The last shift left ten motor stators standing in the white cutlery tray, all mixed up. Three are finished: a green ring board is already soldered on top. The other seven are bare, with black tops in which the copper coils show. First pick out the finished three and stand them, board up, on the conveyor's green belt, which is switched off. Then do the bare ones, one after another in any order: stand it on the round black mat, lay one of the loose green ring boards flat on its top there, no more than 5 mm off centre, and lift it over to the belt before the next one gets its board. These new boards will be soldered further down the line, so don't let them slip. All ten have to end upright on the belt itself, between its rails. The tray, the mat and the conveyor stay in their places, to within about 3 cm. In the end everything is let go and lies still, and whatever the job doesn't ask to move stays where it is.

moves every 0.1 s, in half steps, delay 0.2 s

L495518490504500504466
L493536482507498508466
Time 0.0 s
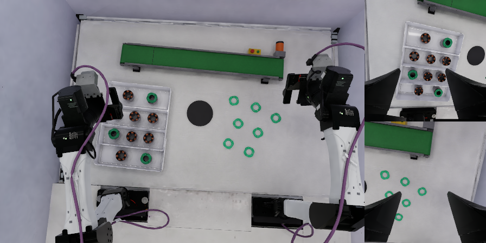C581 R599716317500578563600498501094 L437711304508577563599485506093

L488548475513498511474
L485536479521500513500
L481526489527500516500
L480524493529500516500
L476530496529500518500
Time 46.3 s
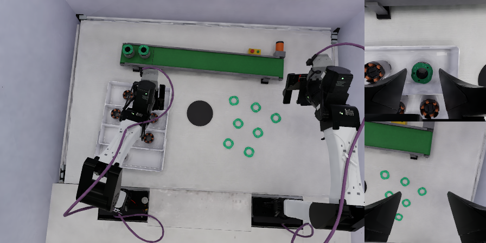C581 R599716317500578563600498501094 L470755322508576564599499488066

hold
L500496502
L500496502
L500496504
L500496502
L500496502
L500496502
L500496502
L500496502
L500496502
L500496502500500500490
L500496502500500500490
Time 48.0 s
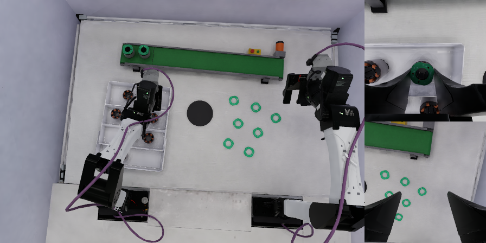C581 R599716317500578563600498501094 L469758322507578562599500488043

L500452504502500500460
L500428504
L500404506
L500392504508500497490
L500392502508500497490
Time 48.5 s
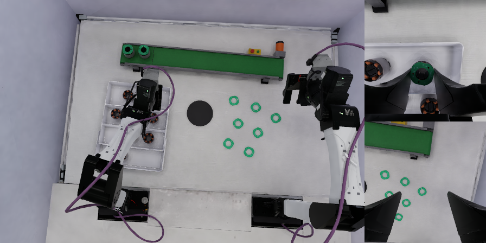C581 R599716317500578563600498501094 L469755321507579560599500488043

L498424498
L498456494
L497480492
L500486494
L500482500
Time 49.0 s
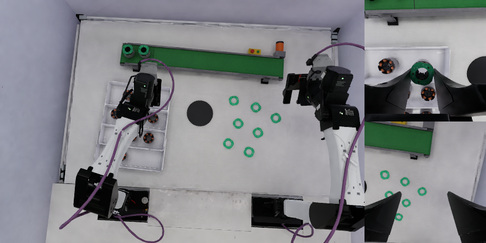C581 R599716317500578563600498501094 L470742322508578563599500488043

L500480504
L500480504
L502480504
L502484504
L502492504
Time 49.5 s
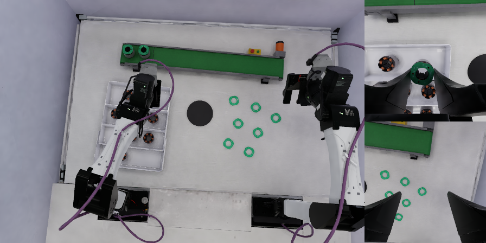C581 R599716317500578563600498501094 L469741322507578562599500488043

L502498504
L502500504
L500500504
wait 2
L502502502
hold
L502504502
L500504502
L500504500
L503504522
L507502544
L510504567502498500490
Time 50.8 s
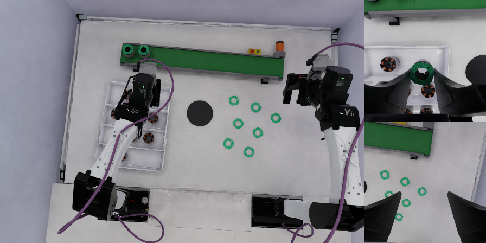C581 R599716317500578563600498501094 L470739322508577564599500488043

L511510575
L505516576500498500490
L503514578
L499512576500496500490
L499510578
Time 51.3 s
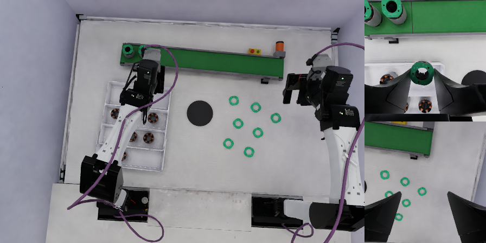C581 R599716317500578563600498501094 L473738336508574566599499488043

L501514574
L501518572496498502490
L500522568494498502490
L500526564492498503490
L497524542490498503490
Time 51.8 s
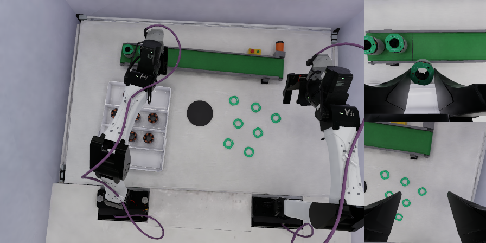C581 R599716317500578563600498501094 L477736355508571570599499490043

L496528532490498503490
L493534522488500503490
L494534526488500503490
L491534519488500503490
L488540505486498503490
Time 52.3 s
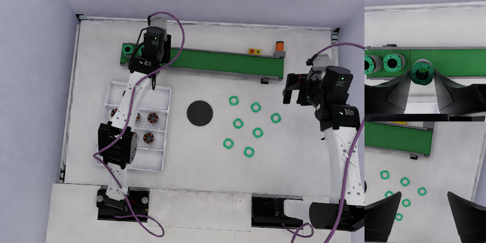C581 R599716317500578563600498501094 L479737365508571570599498490043

L486544495486498503490
L488542495486498503490
L488542497488498503490
L488536497490498503490
L488536495490498503490
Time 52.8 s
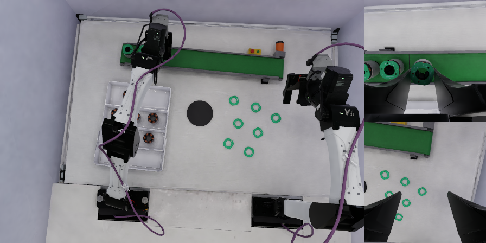C581 R599716317500578563600498501094 L480741367508573568599499490043

L488536493490498503490
L488536495490498503490
L488534493490498503490
L488530495490498503490
L488524495492500503490
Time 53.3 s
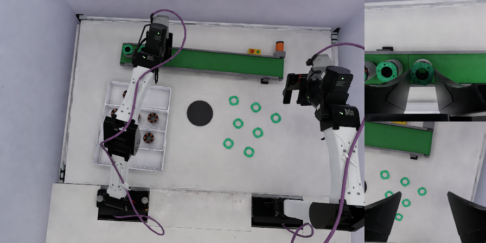C581 R599716317500578563600498501094 L479744367507575566599499490043

L488520495494500500490
L488520493494500500490
L488520493494498502490
L488520493494498502490
L490520493494500502490
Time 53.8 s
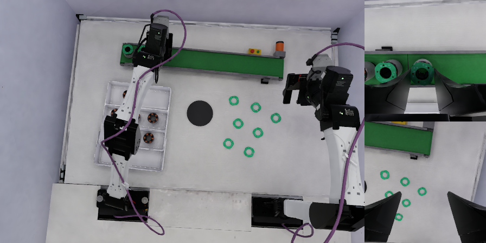C581 R599716317500578563600498501094 L479744367507575566599499490043

L493520492494500502490
L495520492494500502490
L497518492494500500490
L499516492
L500508494
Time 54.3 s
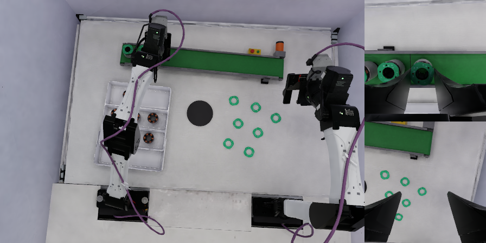C581 R599716317500578563600498501094 L478745367506576565600500490043

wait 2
L502496502
L502496502
L502496502
L500496502
L500496502
L500496502
L500496502
L500496502
L500506502
L500514502498500500490
L500512502498500500514
L500508502500500500514
L500496502502500500514
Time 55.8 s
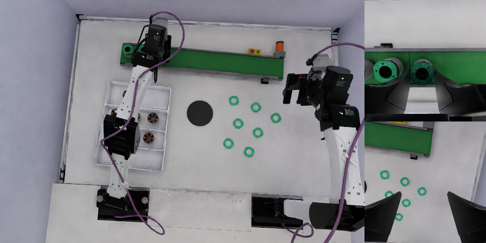C581 R599716317500578563600498501094 L478748366506578563600500490043

L500490504
L500472494
L499452486504500500500
L496428476
L494404466506500500500
L481402449508500499500
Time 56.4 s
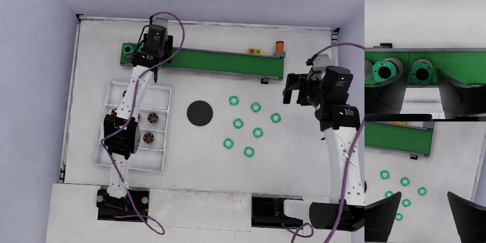C581 R599716317500578563600498501094 L478748366506578563600500490056

L468414436508500499500
L451444429508500499510
L444464440512502499510
L440480446514502499508
L445482451514504501500
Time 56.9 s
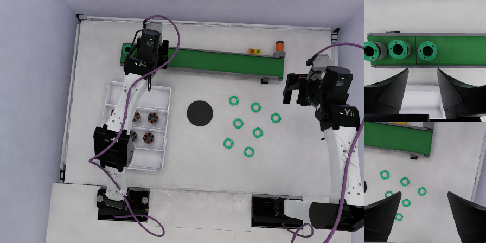C581 R599716317500578563600498501094 L471738354506577563600500491065

L451476453516506501500
L453470455518506501500
L451470453520508499500
L449474451518506499500
L449480453518508501500
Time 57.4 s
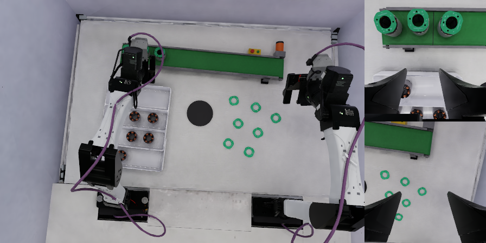C581 R599716317500578563600498501094 L459740342505576564600500491066

L453486455516508501500
L472488470514508501500
L478492477514508501500
L483496481512508501500
L482502477510506501500
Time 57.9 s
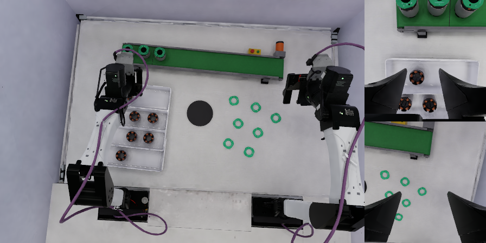C581 R599716317500578563600498501094 L450741333506573568600501491066

L483500479510506501500
L489498489510506499500
L496498494510506499500
L498498498510504499500
L500502498508504501500
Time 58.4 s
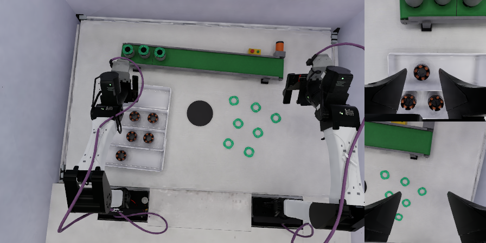C581 R599716317500578563600498501094 L446744328506572569599501490066

L500502498508504501500
L498500498508504501500
L498498498506504502500
L500494500506504500500
L502490500506504500500
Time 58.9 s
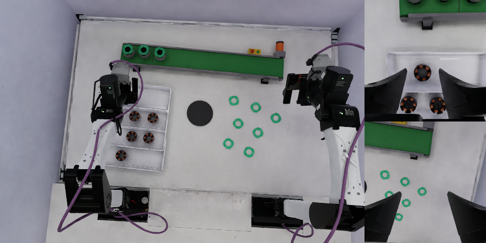C581 R599716317500578563600498501094 L445747328507571570599501489066

L504490500506504500500
L502492498
L502492498
L502490498
L502490500
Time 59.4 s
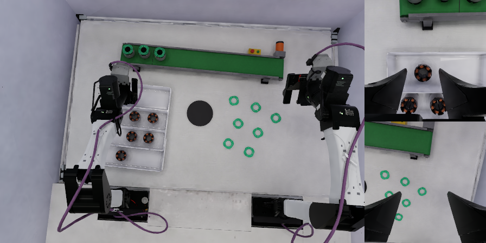C581 R599716317500578563600498501094 L445747328508570571599501489066

L500492502
hold
hold
hold
L500504498
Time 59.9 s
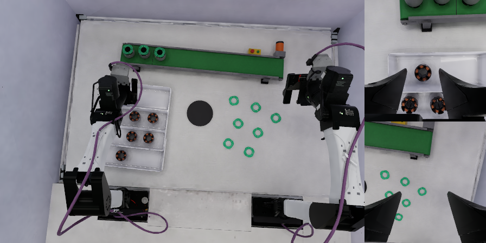C581 R599716317500578563600498501094 L445745328508569572599501488066

L500504498
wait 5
L500522496492500501500
L498538494488500501500
L497542492488500501500
L497550490486500501500
L497548490486500501500
L499544492486500501500
L500542494488500501500
L500536494488500501500
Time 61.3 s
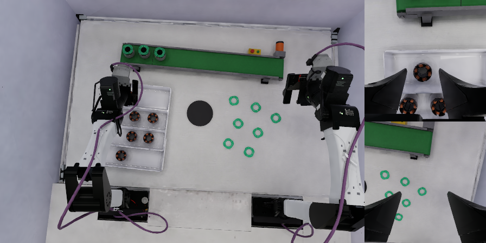C581 R599716317500578563600498501094 L445751327508572568599501488066

L498532494490500501500
L500532494490500501500
L500534494490500501500
L500532494490500501500
L500526496492500501500
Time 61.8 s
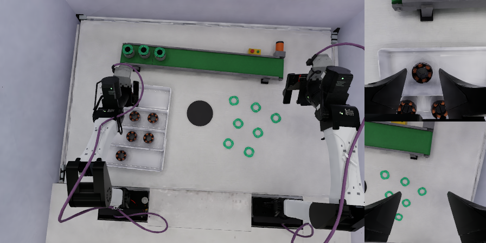C581 R599716317500578563600498501094 L445754326508575566599500488066

L500518496494500500500
L498514498
L498514498
L500514498
L500514498
L500508498
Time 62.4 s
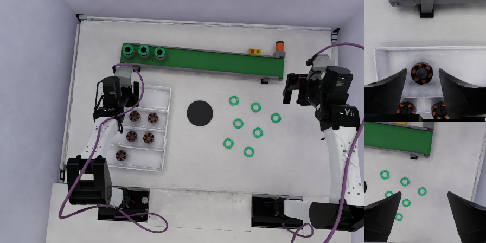C581 R599716317500578563600498501094 L445756326508576564599500488066

hold
hold
hold
R489512483500490500479
R478524465500478500479
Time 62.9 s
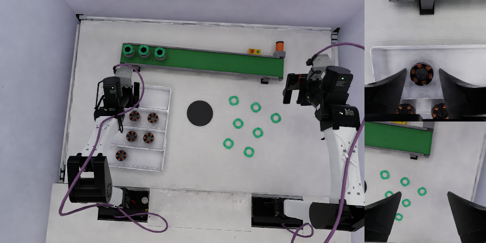C581 R599716317500578563600498501094 L445758325508577563599500488066

R464538446500466500484
R456534437504458502500
R448526439508452501500 L500496502
R444524442510448503500 L500496504
R440528444510446503500 L500496504
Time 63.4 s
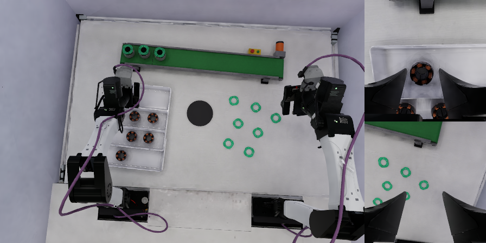C581 R595724306492580559599499515073 L445758325508578563599500488066

R436534442508444503500 L500496504
R434538440508444503500 L500496504
R434538438508444503500 L500496504
R436538438508444503500 L500496504
R438536436508446505500 L500496504
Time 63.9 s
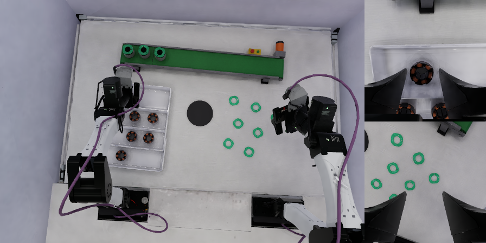C581 R587732293475580555591500541073 L445758325508578562599500488066

R438538436506444506500 L500496504
R438540434506444506500 L500496504
R436542434504444506500
R437544430504446506500
R439546430504446506500
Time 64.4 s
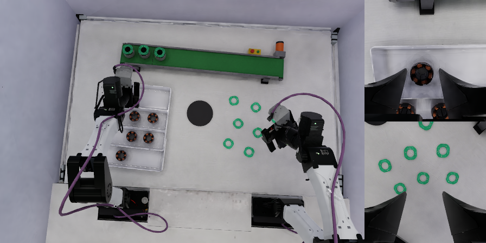C581 R578740281460579546576501565073 L445758325508577563599500488066

R441548432504448506500
R444554438505450508500 L500502500500500500490
R448560441503454508500 L500502500500500500490
R459560455503464508500 L500502500500500500460
R466556468505472508500 L500500500500500500460
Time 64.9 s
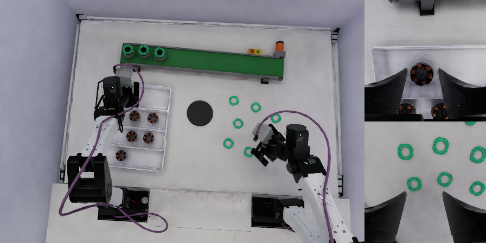C581 R571751268449579533556501583073 L445758325508577563599500488057

R475536484505482508500 L500502500500500500460
R479522491502486506500 L500500500500500500460
R482508495500490506500 L500480500500500500460
R482506493500490506500 L500458498500500500460
R483518489498490506500 L500438498
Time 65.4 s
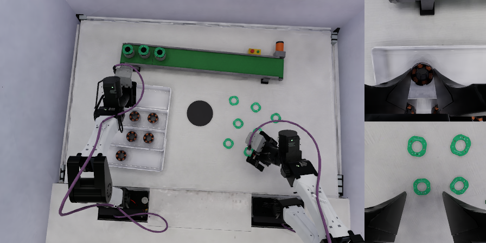C581 R569757266446578531549499587073 L445758325508577563599500488043

R485528487496492506500 L500424500
R487536485494492504500 L500418502506500500490
R489528487496494504500 L500426504508500499490
R490520493498494504500 L500438500506500500490
R490514493500494504500 L500450498
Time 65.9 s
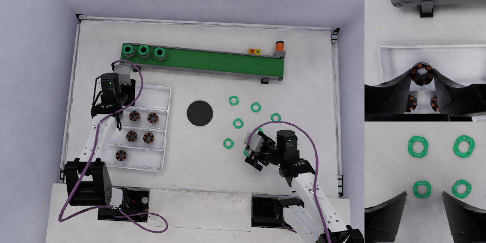C581 R568760265445578530548500588073 L445751325508579561599500488043

R491514491498494504500 L500452498
R491516489496496504500 L500450502506500500490
R491516487496496504500 L500446504508500499490
R491516487496496504500 L500444506510500499490
R491516487496496504500 L500446504510500499490
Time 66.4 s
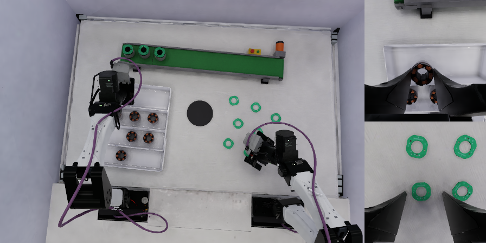C581 R568762266444577531547499588073 L445747325508580559599499488043

R491512487496496504500 L500452504510500499490
R491510487494496502500 L500458504510500499490
R491508487494496502500 L500462506510500499490
R491508487494496502500 L500464506510500499490
R493506486494496504500 L500464506510500499490
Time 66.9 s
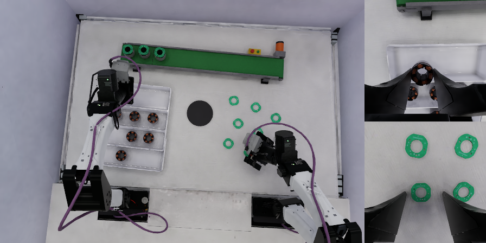C581 R567763266444577531547499588073 L445745324508580559599499488043

R493506488496496504500 L501464508510500499490
R495504490 L501466508510500499490
R497504490 L501474508508500499490
R499504492 L500490504
R501506492
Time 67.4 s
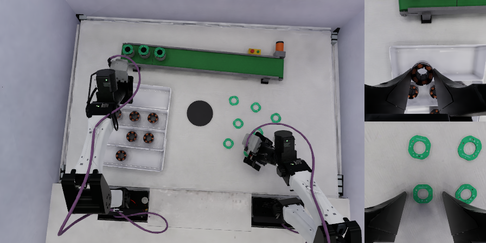C581 R566763265442576529546500589073 L445740325508577563599500488043

R501504492 L500508500
R502504494 L500506500
R504504494 L500506500
R504504494 L500506500
R504504494 L500506500
R504504494 L500506500
R504504494 L500506500
R502504494 L500506500
R502504496 L500506500
R502504496 L500506500
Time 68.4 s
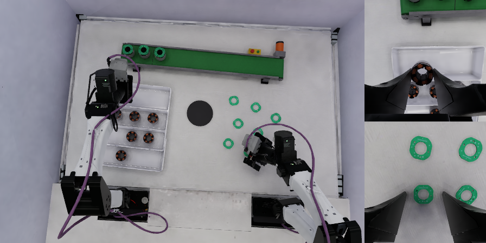C581 R566763265442576529545500589073 L445739325508577563599500488043

R502504496 L500506500
R502504496 L500506500
R502504496 L500506500
R502504496 L500506500
R502504496 L500506500
R500504496 L500506500
R500504496 L500504498
R500504496
R502504496
R502504496
R502504496 L522502493498502500490
R502504496 L545502487498504500490
R502504496 L573502481498508500490
R500504496 L592502474498510500490
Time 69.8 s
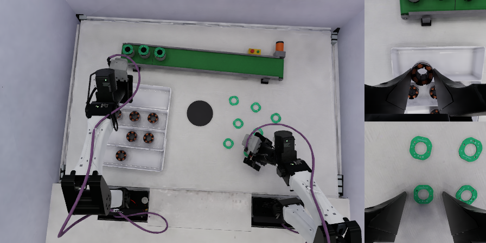C581 R566763265442576529545500589073 L445740326508577563599500487043

R500504496 L598502472500510500490
R500504496 L592496472502508500490
R502504496 L589490474504506500490
R502504496 L583484477504504500490
R502504496 L585482476504504500490
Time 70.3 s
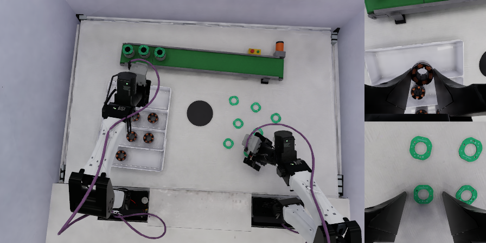C581 R566763265442576529545500589073 L464742321515579560597499477043

R502504496 L583482477504504500490
R502504496 L585482476504504500490
R500504496 L585482478504504500490
R500504496 L587482480504504502490
R500504496 L587482484504504502490
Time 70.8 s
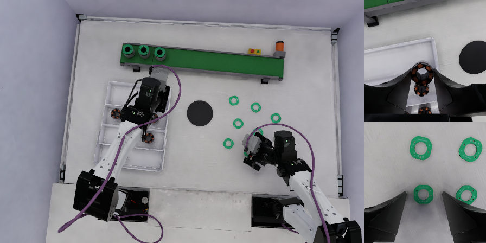C581 R566763265442576529545500589073 L481742317520579558595498469043

R502504496 L589482488504504502490
R502504496 L587484486504504500490
R502504496 L585486484502504502490
R502504496 L587488482502504502490
R502504496 L587494484502504502490
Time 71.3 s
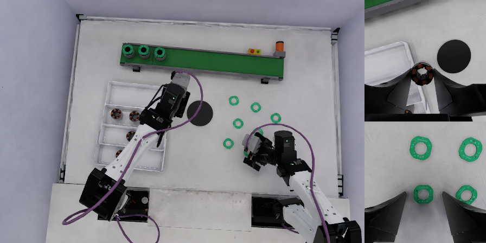C581 R566763265442576529545500589073 L498742313525578558592498462043

R502504496 L585502480502502502490
R500504496 L575520481502502502490
R500504496 L569532485502500502490
R500504496 L556544494504500500490
R502504496 L548550503506498500490
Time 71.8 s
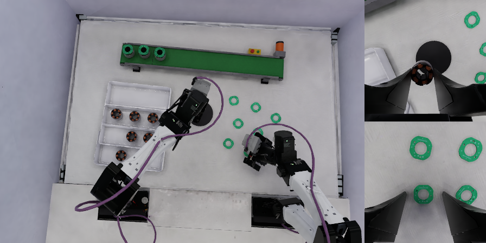C581 R566763265442576529545500589073 L513747308528579554590498456043

R502504496 L535542508508496497490
R502504496 L522538507508496499490
R502504496 L512532501508496499490
R502504496 L506528498506496502490
R500504496 L504520496504496502490
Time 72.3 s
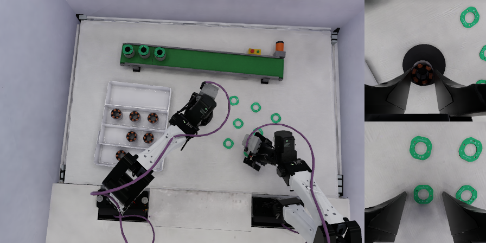C581 R566763265442576529545500589073 L519756309529578555589498455043

R500504496 L504510496
R500504496 L504506496
R502504496 L502506494
R502504496 L499506492502496504514
R502504496 L499508492502496504514
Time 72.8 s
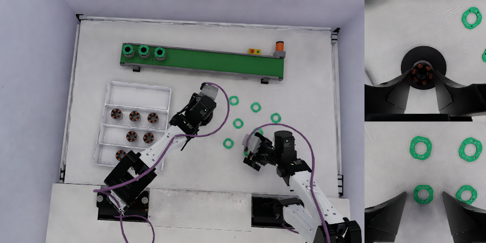C581 R566763265442576529545500589073 L520757309530577556589498455043

R502504496498502498460 L499508492500498504514
R502504494498502498460 L495508492
R502504494496502498460 L487490483
R504504496496502498462 L480472471
R504504496496502498462 L475450460
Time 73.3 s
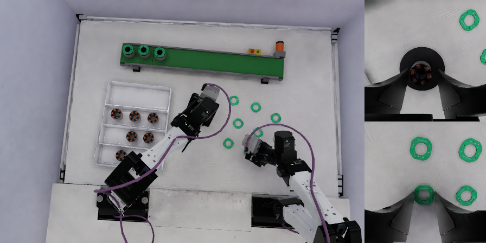C581 R566763265441575529544500590039 L521757309529576558590499456055

R504504496496502498462 L473422452
R504482496 L477400461
R504458496 L476400470
R502430498 L455426481500496502500
R497404510502504498490 L437444490500494502500
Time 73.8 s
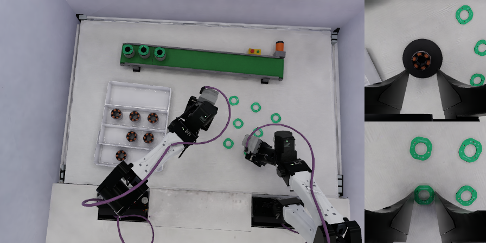C581 R566763265441576528545501590039 L518749304529576558590499456055

R483386541512504499490 L420454499504492500511
R472380558518506501490 L404466502504490500511
R454394567518508501490 L392480505504490502508
R445406574518512501490 L400484507504492502500
R433422583518516501490 L406486506506496500500
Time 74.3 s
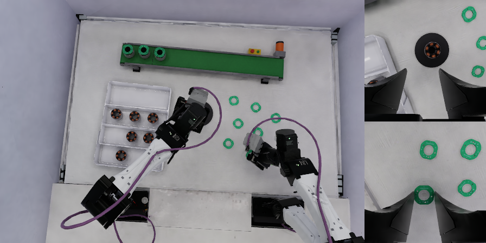C581 R564751262443579523547508588039 L505741302525575561593500463066

R428434593520520501490 L412482508508498497500
R424446601522524503490 L414480510510498495500
R419446614528526506490 L417478511512498495500
R414442622531526508490 L419480511512498495500
R429438609533520510490 L447482510510502497500
